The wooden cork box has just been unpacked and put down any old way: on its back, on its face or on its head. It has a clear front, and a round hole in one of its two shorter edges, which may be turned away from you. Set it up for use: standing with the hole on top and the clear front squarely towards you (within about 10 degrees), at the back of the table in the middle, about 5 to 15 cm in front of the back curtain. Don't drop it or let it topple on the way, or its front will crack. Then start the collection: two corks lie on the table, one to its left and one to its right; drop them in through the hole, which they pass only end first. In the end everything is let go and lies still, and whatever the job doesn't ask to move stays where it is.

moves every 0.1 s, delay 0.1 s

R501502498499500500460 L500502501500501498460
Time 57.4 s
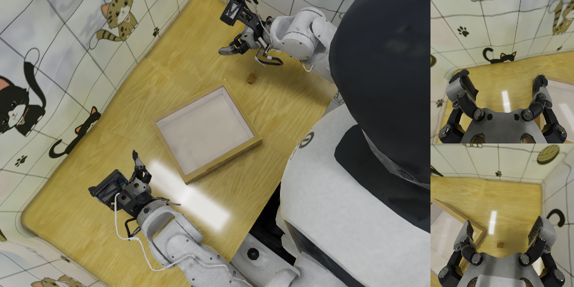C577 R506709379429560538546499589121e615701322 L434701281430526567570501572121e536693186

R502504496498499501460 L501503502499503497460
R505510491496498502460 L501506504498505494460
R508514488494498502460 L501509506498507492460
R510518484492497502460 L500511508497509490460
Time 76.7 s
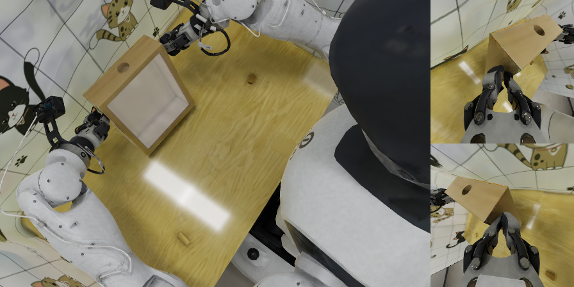C577 R463694357421558481520554582000e584687356 L430694312515562577582449525000e472671207

R494490486499499502500 L508491516504506499500e491489506
R494489485499498503500 L508492514503506499500
R495490484499497503500 L508492514503505499500
R495492486499498502500 L510492515503505499500
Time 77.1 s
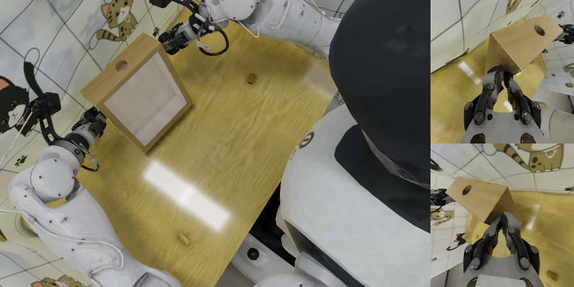C577 R462693358421558483522554581000e583687356 L428694314518562577583449522000e469667208

R495493486499497502500 L511492514503504499500
R495492485499497503500 L512492513503503499500e498497503
R496492485499496503500 L514493513503503499500e498498502
R496493484499496502500 L514493512503504499500
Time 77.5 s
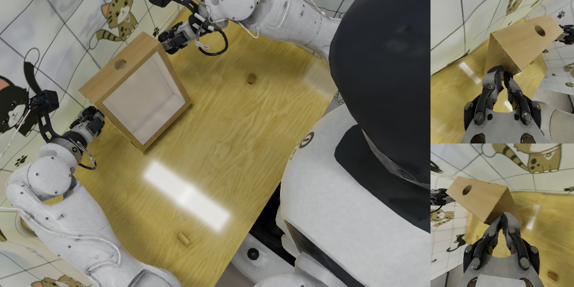C577 R462693358420558484523554581000e583687356 L428694315518562576583449522000e469666209

R496492484499496502500 L514492512504504499500
R496492484499496502500 L514491512504504499500
R496493484499496502500 L514492512504504499500
R496493484499496502500 L514492512504504499500
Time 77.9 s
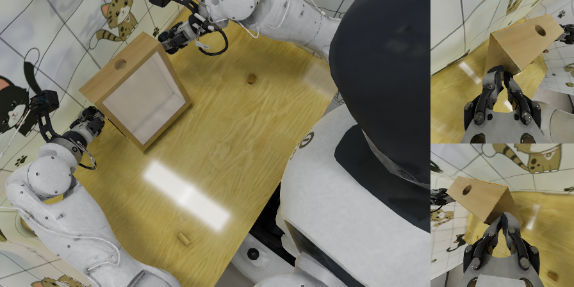C577 R462693358420558484523554581000e583687356 L428694315518562576583449522000e468666209

R496493484499496502500 L514492512504503499500
R496493484499496502500 L514492512503503499500
R496493484499496502500 L514491512503504499500
R496493484499497502500 L514491512504504499500
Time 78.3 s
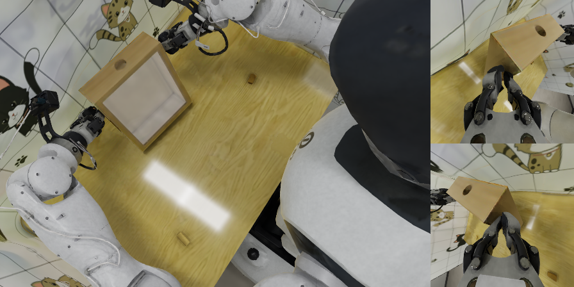C577 R462693358420558484523554581000e583687356 L428694315518562576583449522000e468666209

R496493484499497502500 L514491512504504499500
R496493484499496502500 L514492512504503499500
R496492484499496503500 L514492512503503499500
R496492484499496503500 L514492511503504499500
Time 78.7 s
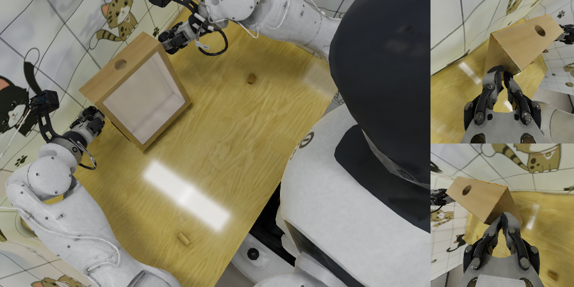C577 R462693358420558484523554581000e583687356 L428694315518562576583449522000e468666209

R496492484499496502500 L514491511503504499500
R496492484499496502500 L514491512504504499500
R496492484499496502500 L514492512504503499500
R496493484499496503500 L514492512504503499500
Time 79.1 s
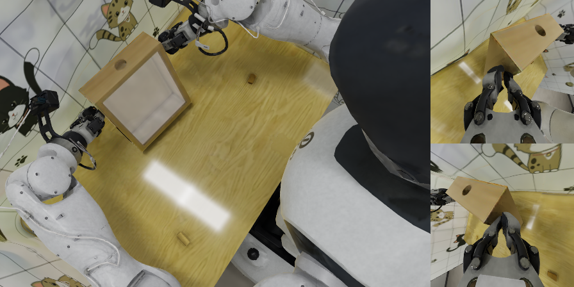C577 R462693358420558484523554581000e583687356 L428694314518562576583449522000e468666209

R496493484499496503500 L514491512504504499500
R496493484499496502500 L514491512504504499500
R496492484498496502500 L514491512503504499500
R496492484498496502500 L514491512503503499500
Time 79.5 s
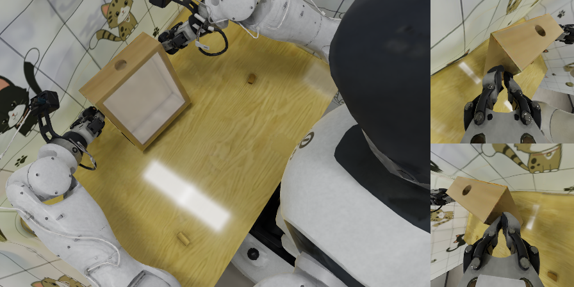C577 R462693358420558484523554581000e583687356 L428694314518562576583449522000e468666209

R496492485499496502500 L514491513504503499500
R496492485499497502500 L514491513504504499500
R496492485499497502500 L514491512504504499500
R496493484499496503500 L514491512504504499500
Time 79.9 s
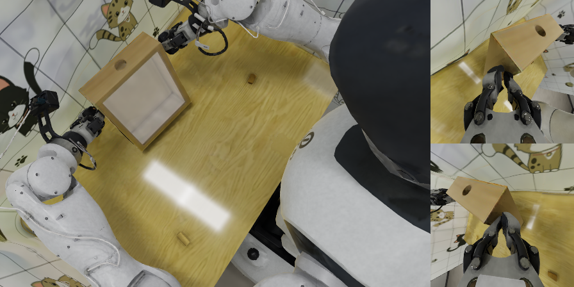C577 R462693358420558484523554581000e583687356 L428694314518562576583449522000e468666209

R496493484499496503500 L514492512503504499500
R496493484499496502500 L514492512503503499500
R496492485499496502500 L514492513504503499500
R497493484498496501500 L515493512503504498500
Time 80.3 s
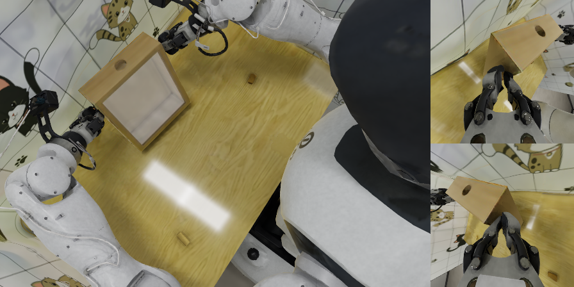C577 R462693358420558484523554581000e583687356 L428694314518562576583448522000e468666209

R498494484497496500500 L516493511502504497500
R498495483495497498500 L516493511501503495500
R498495483494497496500 L516494511500503493500
R498495483494496496500 L516495511499504493500e494490507
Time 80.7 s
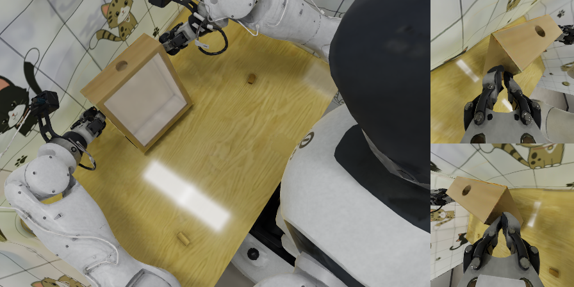C577 R463694357423561482526556579000e582686356 L428694314521563574581446524000e468665210

R498495483495496496500 L516495511499503493500e493489507
R498495481494496496500 L516495509498503493500
R498495481494496496500 L516495509498503492500
R498496483494497496500e494491508 L516495511499503493500
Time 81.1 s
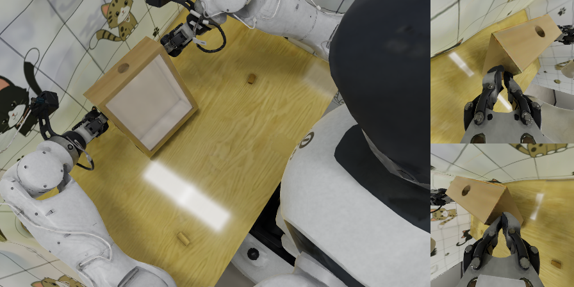C577 R464695356429567478531558575000e580684358 L430696313527566570575440528000e466662211

R498497483494497497500e496490509 L515495512500503493500e495491508
R500500500500500500500 L500500500500500500500
R500500500500500500500 L500500500500500500500
R498496497 L499496500
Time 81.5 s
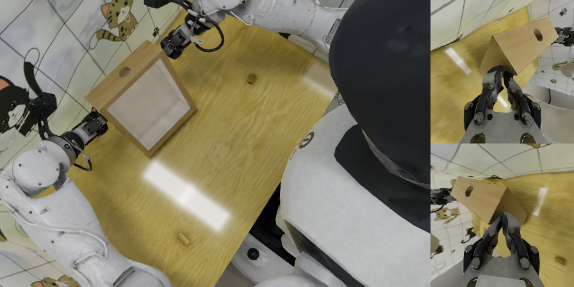C577 R464695354431568474532560573000e579681360 L429696312528567569573438530000e464659211

R498497502 L501496504
R498496502 L501496504
L502499502e502504503
L502499502e502504503
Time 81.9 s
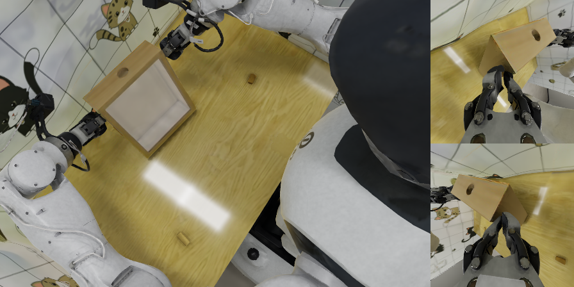C577 R464695354432569473533560573000e578681360 L428696312529567569572437531000e464659212

L502499502
L502499502
L502499502
L502499502
R501499499 L503499501
R502499497500499501500 L505499501501501500500
R504499493500499502500 L507498499503502500500
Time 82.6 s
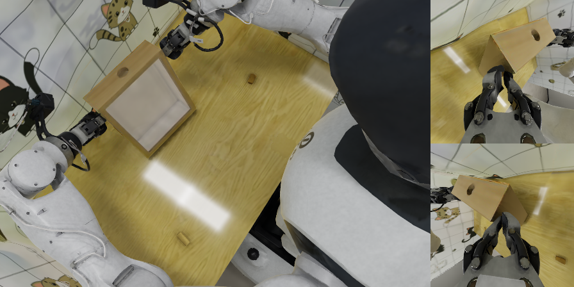C577 R464694354432569474533560573000e579681361 L429695312529566569572437531000e465660212

R505499490499498503500 L510498498504502499500
R507499488499498504500e514503502 L512498496504503499500e499497484
R509499486500497504500e516503503 L513498496504503500500e499495483
R510500486500497504500 L513499495503503501500
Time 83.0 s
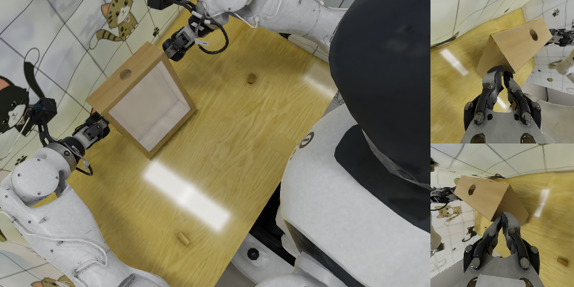C577 R466694352429565473529562573000e582682361 L431695310531563572571435527000e465660207

R509501486499497504500 L514500495504503500500
R509501486499497504500 L515500495504503499500
R509502486500497503500 L515501495504503499500
R510502486500497503500 L515501496504503500500
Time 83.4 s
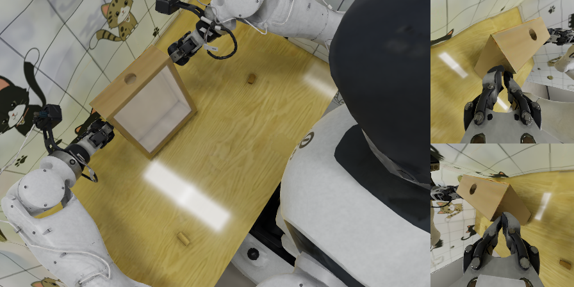C577 R469693349426562472524563574000e588684360 L434695307532560574572434522000e466660201

R510503486499497503500 L515501495504503499500e502498486
R511503486499497503500 L515502495504503499500e502497486
R511503486499497503500 L515502495503504500500
R510503486499497503500 L515502495503504500500
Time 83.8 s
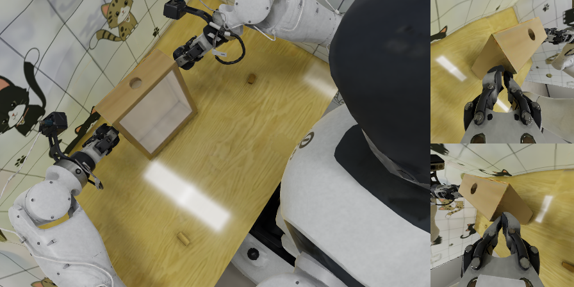C577 R473694346424558470520564574000e593686359 L438695304534556576572433517000e467660196

R510504486500498504500 L514502494504503499500
R510504486500498504500 L514502494504503499500
R511504486499497503500 L514503494504503500500
R510504487499497502500 L514503495504503500500
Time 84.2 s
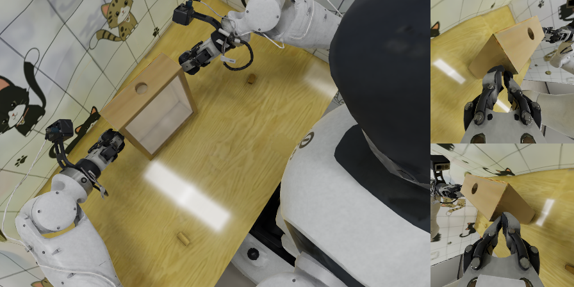C577 R476694343421554469515565575000e598688357 L441696301536552578572432512000e469661192

R509504488500497502500 L513502496503502499500
R506504490 L510502499
R506504491499498501500 L510502499502503500500
R506503491499498502500 L510501498502503500500
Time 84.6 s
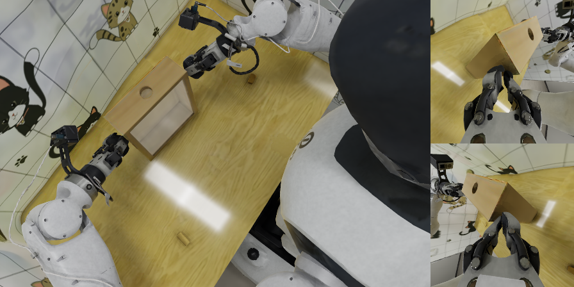C577 R479695341421552468512565575000e602689355 L443697299537549579572432509000e470661189

R505503492 L509501499
R505503492 L509501499502502500500
R505503492500498501500 L509501499502502500500
R504503493 L508501500
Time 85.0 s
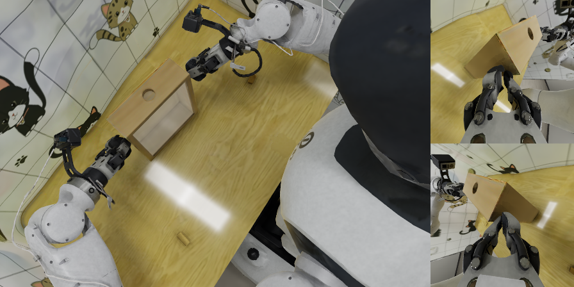C577 R480695339420550467510565575000e604690354 L445697297538548579573431507000e471662187

R503503494 L507500500
R503502494 L506500501
R502502495 L506499502
R501501495 L505499502
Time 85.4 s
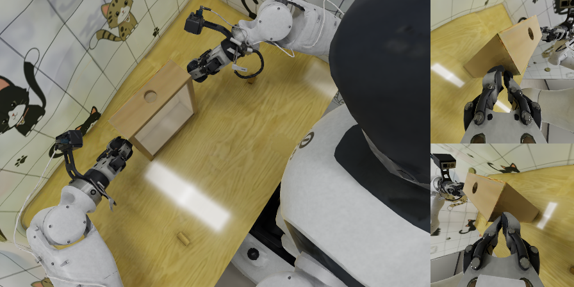C577 R481695339420550467509565575000e605690354 L446698297538547579572431506000e471662186

R501501495 L505499502
R501501496 L505499502
R501501496 L505499502
R501501495 L505499502
R501501495 L505499502
R501501496 L505499502
R501501496 L505499502
R501501495 L505499502
R501501495 L505499502
R501501497 L504499502
R502500498 L503498501
R503499500 L501498499
R503498503500500501500 L498497498
R502499505 L495498498
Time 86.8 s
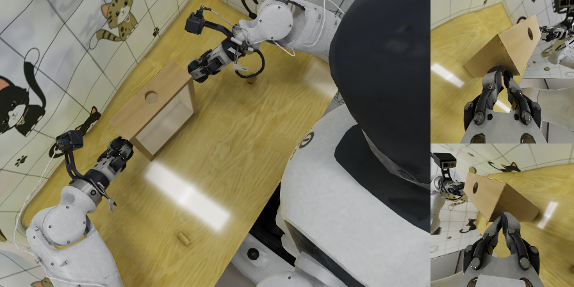C577 R481695338420549466508566575000e606690354 L446697296539547579572431505000e471662186

R501502508 L492500497500499501500
R498506510499500501500 L490503500501499502500
R496510511499499501500 L489506503502499504500
R495512511498499501500 L489508505503499504500
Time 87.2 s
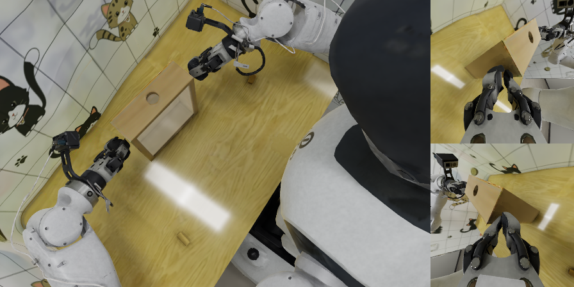C577 R481696340419547464506567574000e606690354 L444697297538546580573432504000e471662187

R495510509 L491507504502500503500
R496508508499500501500 L492506502501500502500
R495506505 L495504503
R495507504499500500500 L496505504501499502500
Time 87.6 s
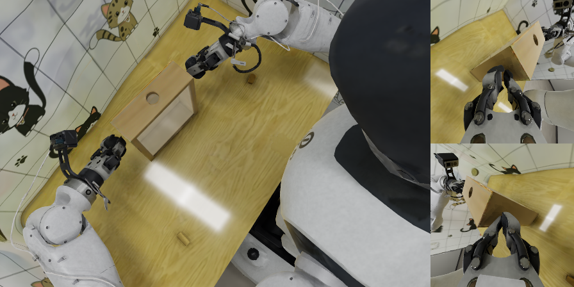C577 R479699343419545462504568573000e605690354 L441699298537545582576434502000e471663190

R496504503 L498503503
R497503500 L501503502
R496502497 L503502503
R497502499 L503502503
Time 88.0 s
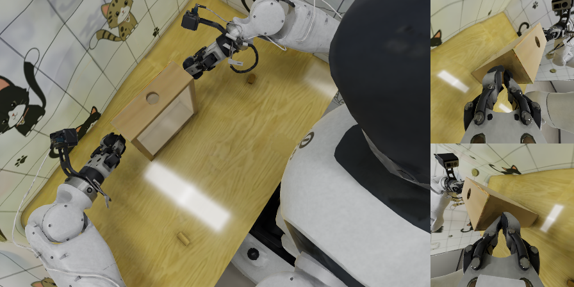C577 R478700342419544461503569572000e603691353 L441700300535544583576435502000e471664191

R498501501 L502502501
R498501500 L502502502
R499501499 L502501501
L503501501
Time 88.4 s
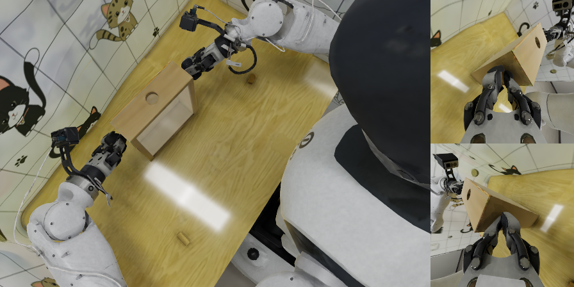C577 R477700342419545462504569572000e603691353 L441700301535544583576436502000e471664191

L503501501
L503501501
L503501501
L503501501
L503501501
L503501501
R501499498500499501500 L504498500
R501496495 L506495502501502500500
R499492493500497501500 L508490505501503500500
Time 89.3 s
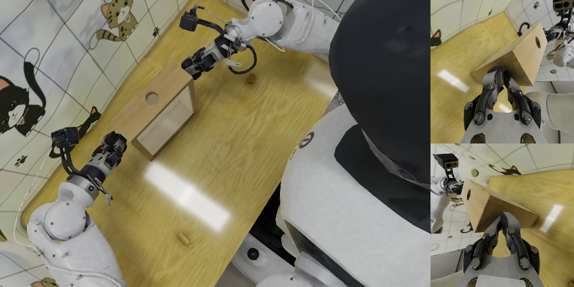C577 R477700342419544462504569572000e602691353 L441700301535545582576436503000e471664191

R497488492499496502500 L508486508502503500500
R492486496499495502500 L506483512503502500500
R489486497499494502500 L505483515504501500500
R484488501500495502500 L503485519504500500500
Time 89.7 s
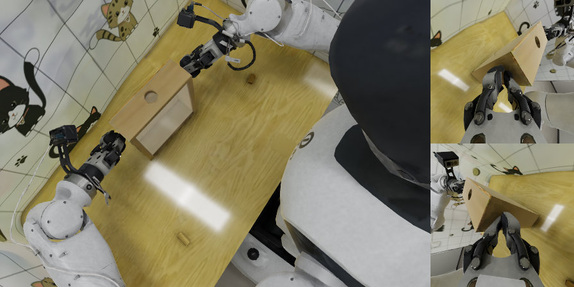C577 R475697343420545459501569572000e600690355 L440698301535546582577436503000e470663191

R482491502499495502500 L501488521503500500500
R482494501499494502500 L500490521503500499500
R482494501499494502500 L501491521503500499500
R483494499499494502500 L502493520503500500500
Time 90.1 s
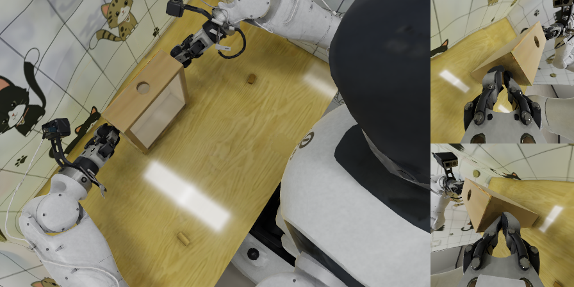C577 R469696349422545457499569573000e592687357 L437696305532545583576436506000e469663195

R485493498499495502500 L503492519503500500500
R487494495499495502500 L505492517503501499500
R491494491499495502500 L507492514503502500500
R493494490498496502500 L508492513503502500500
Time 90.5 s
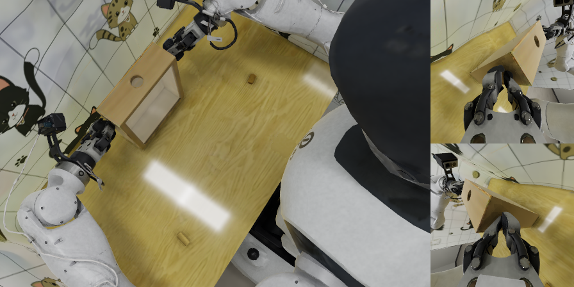C577 R465696354423545455497568573000e586685359 L434696308529546584576436509000e469664198

R493495490498496502500 L508492514503501500500
R492495490499496502500 L507492515503501499500
R491494490499496502500 L508492514503502499500
R493494489499496502500 L509492513503503500500
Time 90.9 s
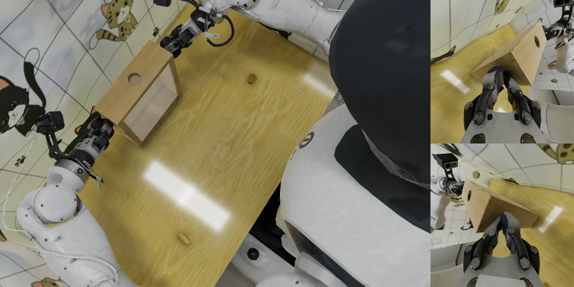C577 R463696355424545453496569573000e583684359 L432696310527546585576436510000e468664199

R494494489499496502500 L510492513503503500500
R493495489499496502500 L509492514503502500500
R494494488499496502500 L510492512503502500500
R496494486499496502500 L511492511503503500500
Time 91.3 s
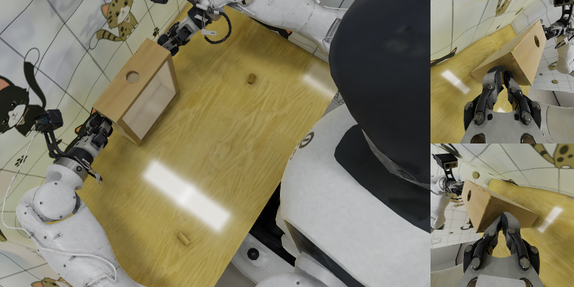C577 R462696357424545453495569573000e581683360 L432696311527546585576436511000e468664200

R497494485499497502500 L511492511503503500500
R497495485499497502500 L511492511503503500500
R497495485499497502500 L511492511504503500500
R497495485499497502500 L512492511504503499500
R497495485499497502500 L512492510503503499500
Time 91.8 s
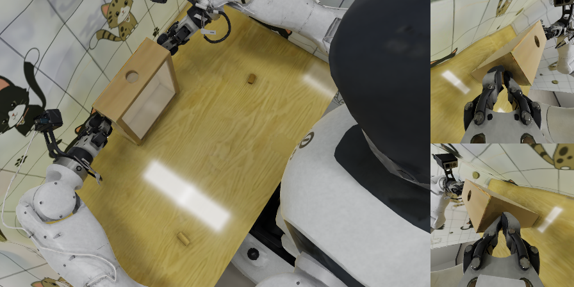C577 R461696357424545453495568573000e581682360 L431696311526546585576436511000e468664200

R497495485499497502500 L512492510503503499500
R497495485499497502500 L512491511503503500500
R497495485499497502500 L511491511503503500500
R497495485499497502500 L511491511503503500500
R498495485499496502500 L512491511503503500500
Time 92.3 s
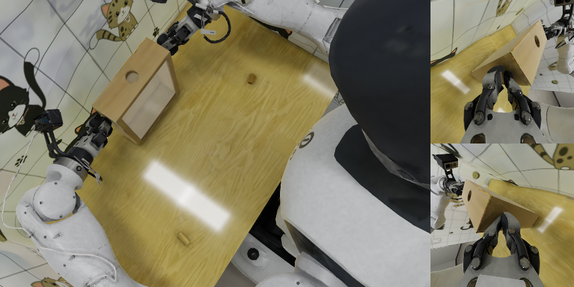C577 R461696357424545453495568573000e581682360 L431696311526546585576436511000e468664200

R498495485499496502500 L512492510503503499500
R497495485499497502500 L512492510504503500500
R497495485499497502500 L512492511504503500500
R497495485499497502500 L512491511503503500500
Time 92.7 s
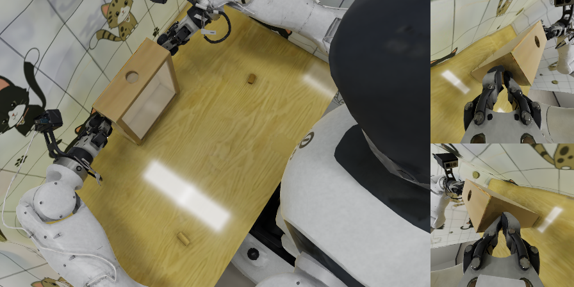C577 R462696357424545453495568573000e581682360 L431697311526546585576436511000e468664200

R497495485499497502500 L512491511503503500500
R497495485499497502500 L512491510503503500500
R497495485499497502500 L512491510503504500500
R497495485499497502500 L512491510503504500500
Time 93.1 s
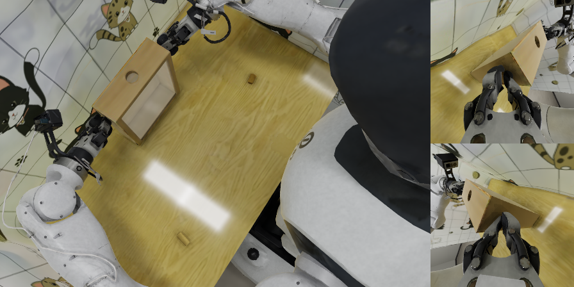C577 R461696357424545453495568573000e581682360 L431697311526546585576436511000e468664200

R497495485499497502500 L512491511504503500500
R497495485499497502500 L512491511504503499500
R497495485499497502500 L512492510503503499500
R497495485499497502500 L512491511503503500500
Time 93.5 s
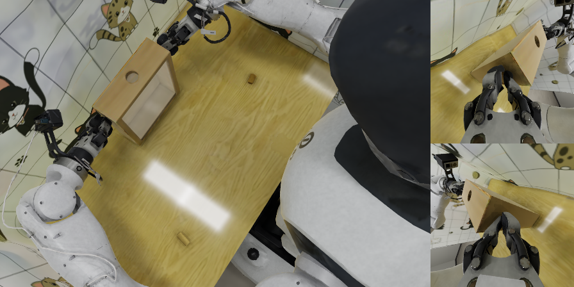C577 R461696357424545453495568573000e581682360 L431697311526546585576436511000e468664200

R497495485499497502500 L511491511504503500500
R497495485499497502500 L512491511504503500500
R498495485499497502500 L512491511503503500500
R498495485499497502500 L512491511503503500500
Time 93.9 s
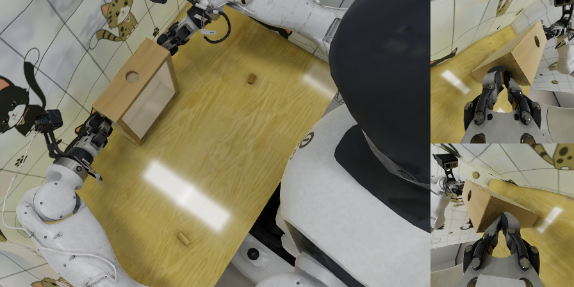C577 R461696357424545453495568573000e581682360 L431697311526546585576436511000e468664200

R497494485499497502500 L512490511503503500500
R497494486499497502500 L513490511504504500500
R497494486499497502500 L513490511504504500500
R497494486499497502500 L512490511503503500500
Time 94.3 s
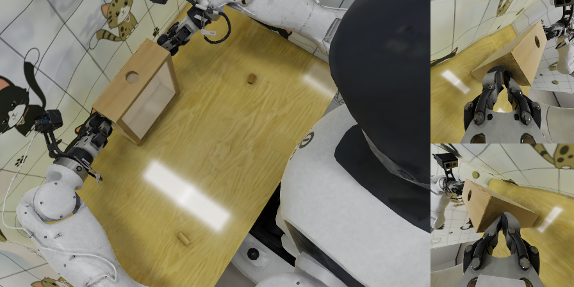C577 R462696357424545453495568573000e581683360 L431697311526546585576436511000e468664200

R497494486499497502500 L512490511503503499500
R497494486499497502500 L512490511504503500500
R497494486499497502500 L512490511504503500500
R497494485499497502500 L513491511504504500500
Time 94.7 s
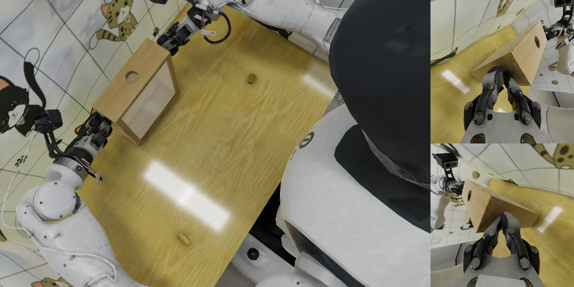C577 R462696357424545453495568573000e581683360 L431697311526546585576436511000e468664200

R497494485499497502500 L513490510503504500500
R497494485499497502500 L512490511503503500500
R497494486499497502500 L512491511504503499500
R497494486499496502500 L512491511504503500500
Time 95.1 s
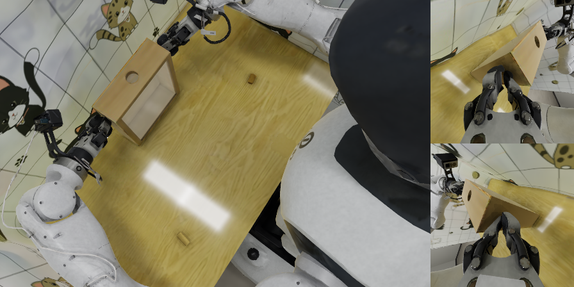C577 R462696357424545453495568573000e581683360 L431697311526546585576436511000e468664200

R497494486499496502500 L512491511504503500500
R497494486499497502500 L512491511503503500500
R497495485499497502500 L513491510503503500500
R497495485499497502500 L513491510503503500500
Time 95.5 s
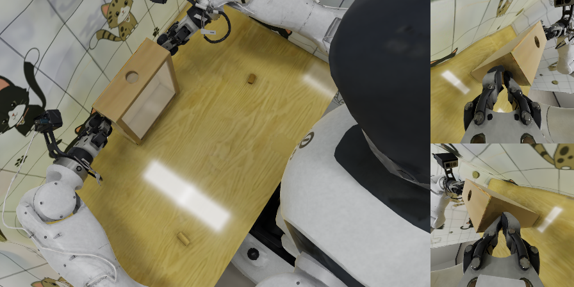C577 R461696357424545452495568573000e581682360 L431697311526546585576436511000e468664200

R497495485499497502500 L512491510503504500500
R497495485499497502500 L512491511503504500500
R497495485499497502500 L511491511504503499500
R498495485499497502500 L512491511504503499500
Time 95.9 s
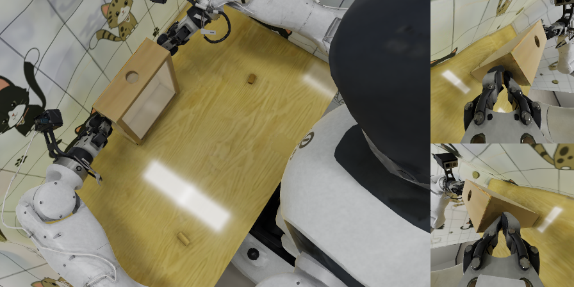C577 R461696357424545453495568573000e581682360 L431697311526546585576436511000e468664200

R498495485499497502500 L512491511504503499500
R497495485499497502500 L512491511503503500500
R497494486499497502500 L512491511503503500500
R497494486499497502500 L512491511504503500500
R498495486499497502500 L512491511504503500500
R498496485499497502500 L513492511503503500500
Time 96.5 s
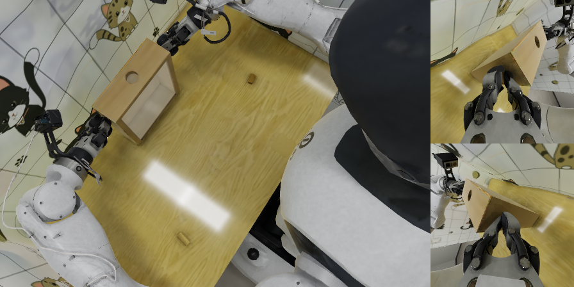C577 R462696357424545452495568573000e581683360 L431697311526546585576436511000e468664200

R499498485499497502500 L512493512503503500500
R500499485499497502500 L512494512504504500500
R500500485499497502500 L512496512504504499500
R500500485499497502500 L512497512503503499500
